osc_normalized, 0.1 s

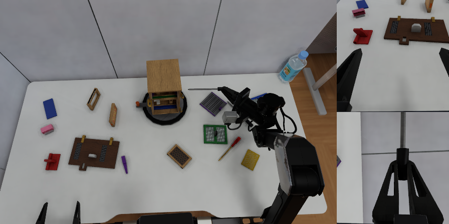R 492 -237 147, 77 62 -15, 21 -2 98, 14. L 120 329 101, 99 2 -15, 1 -100 -4, 97. Camera 72 -12 879, 42 -1 -91, -5 -100 -1

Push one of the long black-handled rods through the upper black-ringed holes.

[0.012, 0.014, 0.005, -0.021, -0.008, 0.021, 1.00, 0.000, 0.000, 0.000, 0.000, 0.000, 0.000, -1.00]
